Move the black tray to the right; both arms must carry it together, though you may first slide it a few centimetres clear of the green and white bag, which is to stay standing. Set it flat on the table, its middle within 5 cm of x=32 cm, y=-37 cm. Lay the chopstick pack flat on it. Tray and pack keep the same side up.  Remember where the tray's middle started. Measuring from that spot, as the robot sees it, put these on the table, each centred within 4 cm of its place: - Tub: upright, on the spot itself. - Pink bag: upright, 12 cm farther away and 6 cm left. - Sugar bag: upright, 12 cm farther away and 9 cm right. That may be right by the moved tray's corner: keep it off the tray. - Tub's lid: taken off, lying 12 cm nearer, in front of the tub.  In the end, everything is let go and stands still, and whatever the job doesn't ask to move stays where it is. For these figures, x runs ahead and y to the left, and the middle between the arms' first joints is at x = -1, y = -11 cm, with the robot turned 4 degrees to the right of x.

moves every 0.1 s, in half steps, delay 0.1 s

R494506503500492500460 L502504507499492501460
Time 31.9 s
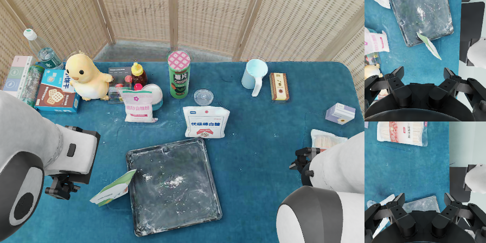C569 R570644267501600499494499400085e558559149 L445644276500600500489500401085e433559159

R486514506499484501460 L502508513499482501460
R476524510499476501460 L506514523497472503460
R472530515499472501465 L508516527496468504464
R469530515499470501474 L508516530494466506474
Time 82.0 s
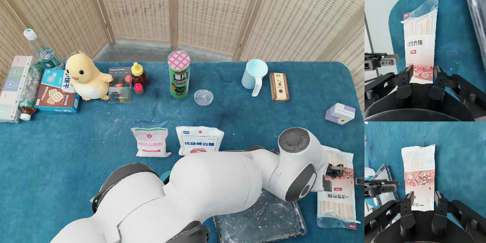C569 R651705278439578511577562485046e604582229 L621706284560579488423561515046e492607248

R496520504 L510520501
R494520503 L508518500
R497512503 L507512501
R499510504 L504510501
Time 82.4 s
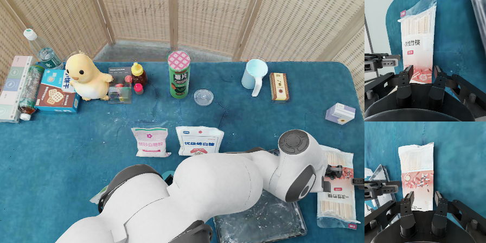C569 R650709278439578511577562485046e605583230 L622709283560579488423561515046e493609248

R499512504 L504512501
R500516503 L504514501
R501514501 L503512503
R503510503 L500510503
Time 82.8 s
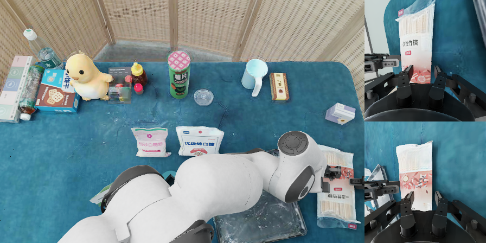C569 R649711278439579511577562485046e605583231 L623711283560579488423561515046e493611248

R504508504 L500508503
R504508504 L501506501
R504506504 L501506501
R503504503 L501506501
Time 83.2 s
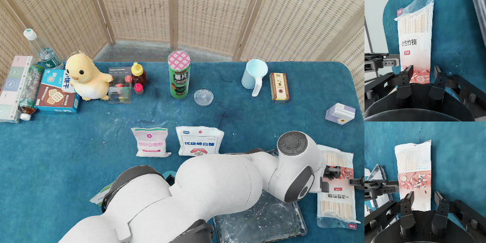C569 R649711278439578511577562485046e606584231 L623712283560579488422561515046e494611248

R503504503 L501506501
R503504503 L501504501
R503504503
hold
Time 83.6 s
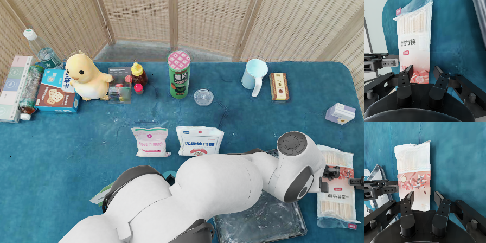C569 R650712279439579512577562486046e606584231 L623712284560579488423561515046e494612248

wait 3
R499492499 L500496500
R499486499 L500488500
R492486500 L500490500
R483494500 L501494499
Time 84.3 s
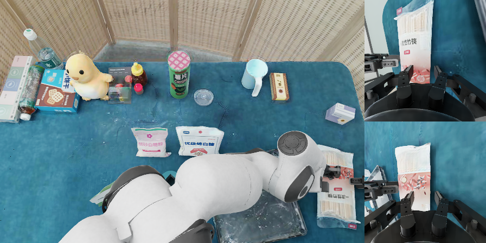C569 R650710279439579513577562486046e605584231 L623711284561579489423562515046e494612248

R477500500
R479500502 L503500497
R480496500 L504498499
R480498500 L504498499
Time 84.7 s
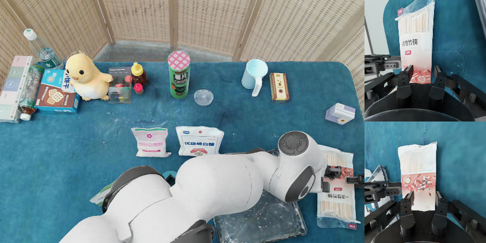C569 R646711280439579512577562486046e604582231 L623711283560579488423562515046e494612248

R482496502 L503496500
R483496503 L503496500
R482494502 L506492500
R477494500 L507492498
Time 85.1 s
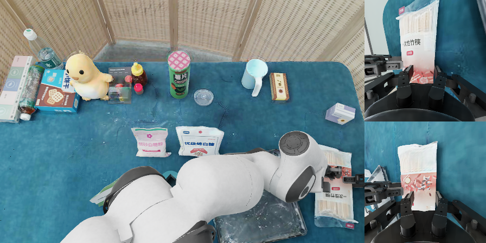C569 R645711280440579512578561486046e603581230 L623712284560579488422561515046e494612248

R475492503 L508490497
R472492503 L510488496
R472494503 L510488496
R473494502 L511488494
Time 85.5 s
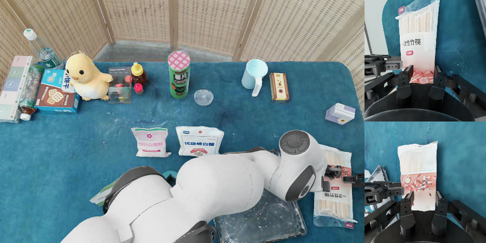C569 R644710280441580512579560485047e602580230 L623712284559580488422560516046e494612248

R475496500499500507500 L511488494
R475494500499500507500 L511488494
R475494500500500506500 L514488494
R476494502 L514488494
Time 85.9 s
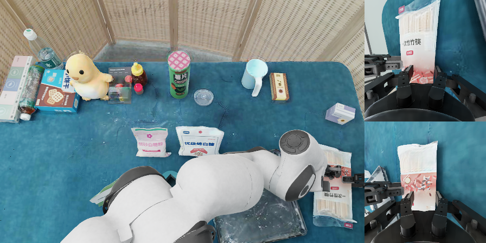C569 R644711280441580513578560485047e602580230 L623712284559580488422560516046e494612248

R476494502 L514488494
R476494502499498507500 L514488494
R476496502499498507500 L514488494
R473472502499498507500 L510466493
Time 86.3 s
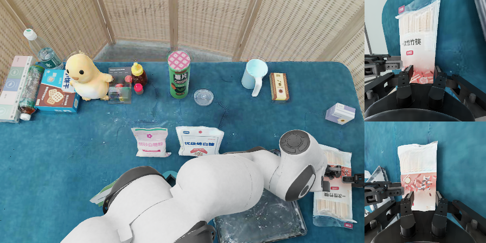C569 R644710280441580513578560485047e601579229 L623712284559580488422560516046e494610248

R470450499 L507444493
R456428497 L494422489
R446428493499496504500 L483420483499498499500
R423456493499490504500 L460446481499492499500
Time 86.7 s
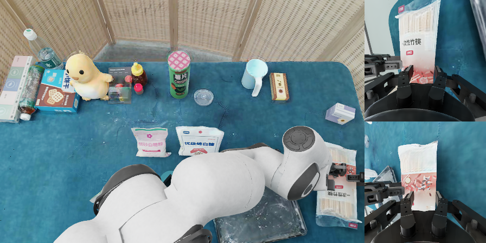C569 R641699280441580513578561486047e598574226 L620701284559580489421560515046e490602247

R412478493497488506500 L447468480499488496500
R409492493497488506500 L444482480500488494500
R409492493499490504500 L446482481501490496500
R409490493499488504500 L447480480500490497500
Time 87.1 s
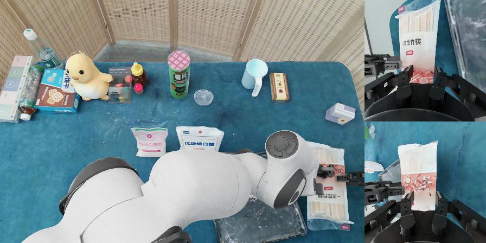C569 R628696279440580508579561492047e591568222 L606698282560580493420560509046e482591247

R406494490499488504500 L443484478500488497500
R431498494497492506500 L467488485499492496500
R433498494499492504500 L470486488501494496500
R425494494499490504500 L462484485499492496500
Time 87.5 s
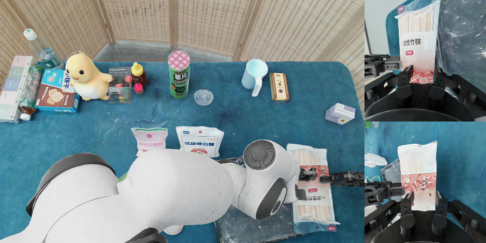C569 R617696278440580504580561497047e586564219 L595698279560580497420560504046e474584247

R402494492499488504500 L440486481500488497500
R426496493497492503500 L463486487500492497500
R436496491497492506500 L473484488501494496500
R426496490497490506500 L464484485501492496500
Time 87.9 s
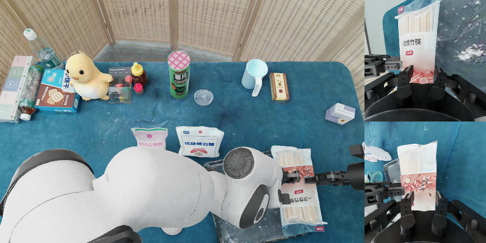C569 R605696278440580500580560502047e582561216 L584697277560580500420560499046e467580248

R401494491497488506500 L437488484501488496500
R426494493497492503500 L463486489500492497500
R435494493499494504500 L473484488500494497500
R428496489500492506500 L466484487500492497500
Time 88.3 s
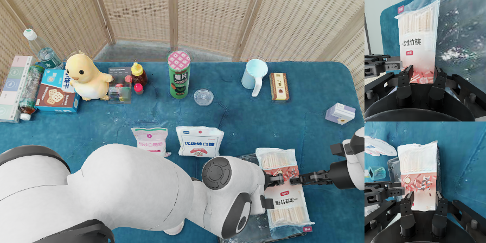C569 R594696277440580496580560507047e578560214 L573697275560580504420560494046e460577249

R401496488497488506500 L439488483500488497500
R425496492497492503500 L463488489500492497500
R438504493497494503500 L474496492501494496500
R438512490499494504500 L476502491501494496500
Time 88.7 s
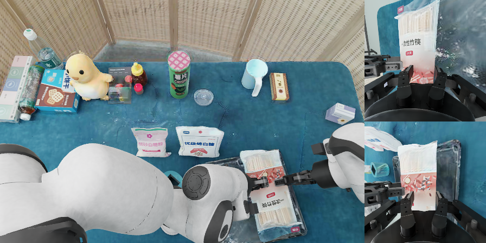C569 R582697277441580493579560511047e575558213 L561698273560580508421560489046e453575249

R425518489497490506500 L460510489501492496500
R446510493499494504500 L484500496
R472512495 L507502498
R477518492 L513508498
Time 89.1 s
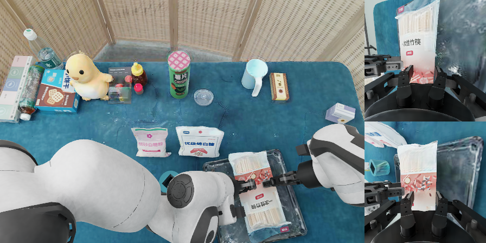C569 R575700276441580491579560515047e574559215 L554701272560580511422561486046e450578252

R469526492496498504500 L504520499
R470518496 L506512503
R477508498 L513504501
R480506495 L517502500
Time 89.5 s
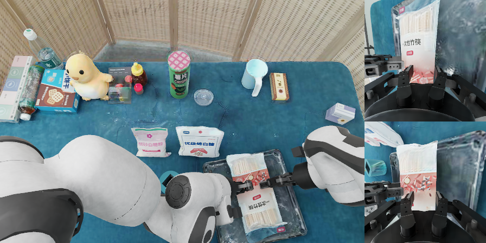C569 R573704276441580490579560514047e574561219 L552705272560580511422561486046e450581255

R480512495 L517506500
R480510495 L516506501
R479508496 L514502503
R480506495 L516502501e514504500
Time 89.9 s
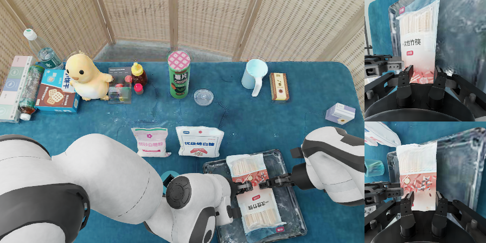C569 R573707276441580490579560514047e575562220 L553708272560580510422561486046e451583257

R480504495 L514500500e514500497
R480498495 L516494501
R479494496 L514488503
R480494495 L513488501
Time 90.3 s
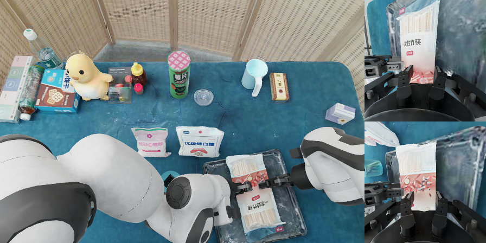C569 R573708276441580490579560514047e575562221 L553709272560579511422561486046e452583256

R479496493 L514490500
R479496493 L514490500
R479496493 L514490500
R479496493 L514490500
R491494495 L501488499
R504492499 L487488496
R517476500500500497500 L476470493500500506500
R530462504503500489500 L466460492497500514500
R528430499505500477500 L467430491493500527500
